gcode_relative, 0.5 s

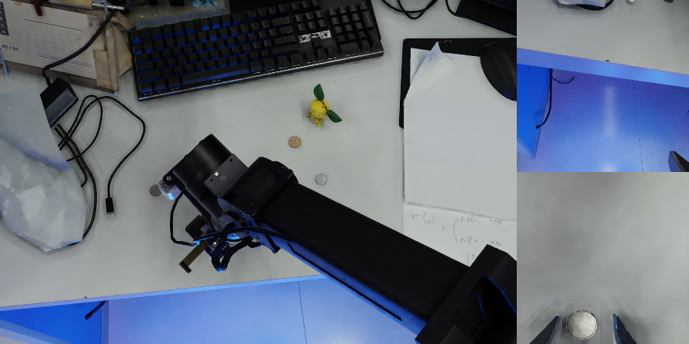R 390 8 15, 25 19 -95, 62 -79 1, 31. L 216 232 32, 80 -16 -58, -5 -98 21, 88. Camera 148 -1 736, 40 -7 -91, -16 -99 1

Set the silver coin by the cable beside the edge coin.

T1 G91 G1 X48.2 Y53.5 Z25.7 A6.6 B-7.9 C0.7 S40.3
